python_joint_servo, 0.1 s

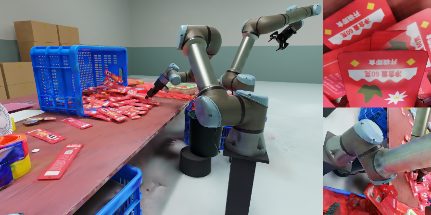R joints -45 -67 50 -19 -90 -61, -178 -669 845, 58 58 -57, 69 1 72, 88. L joints 33 -41 77 -145 -53 -49, 680 -206 457, 65 13 -75, -3 99 14, 67. Camera 62 1084 790, 35 -90 -28, -93 -36 0
right.servo_j([-0.787, -1.169, 0.880, -0.333, -1.576, -1.059])
right.gripper.move(0.088)
left.servo_j([0.568, -0.721, 1.346, -2.525, -0.920, -0.854])
left.gripper.move(0.067)

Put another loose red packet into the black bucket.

left.servo_j([0.564, -0.860, 1.422, -2.428, -0.994, -0.793])
left.gripper.move(0.030)
